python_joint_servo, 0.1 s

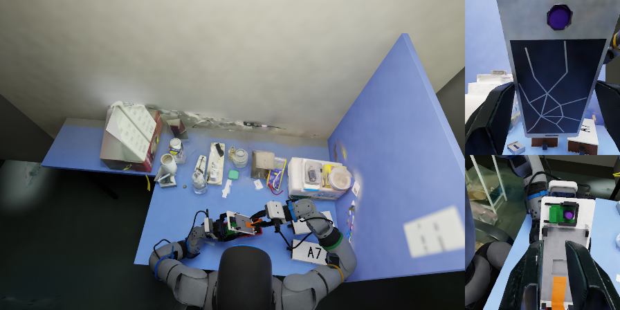R joints -49 -60 17 -24 58 37 67, 202 -24 260, -20 90 -39, 98 22 1, 17. L joints -30 53 -75 5 -73 -64 -46, 208 25 186, 19 -85 50, -98 -20 3, 64. Camera 6 42 1026, 50 2 -87, 8 -100 2
right.servo_j([-0.854, -1.041, 0.295, -0.416, 1.010, 0.652, 1.165])
right.gripper.move(0.017)
left.servo_j([-0.515, 0.931, -1.317, 0.082, -1.273, -1.124, -0.803])
left.gripper.move(0.064)

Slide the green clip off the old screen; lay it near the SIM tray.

right.servo_j([-0.850, -1.028, 0.302, -0.438, 1.023, 0.668, 1.127])
left.servo_j([-0.525, 0.924, -1.304, 0.073, -1.274, -1.150, -0.804])
left.gripper.move(0.052)
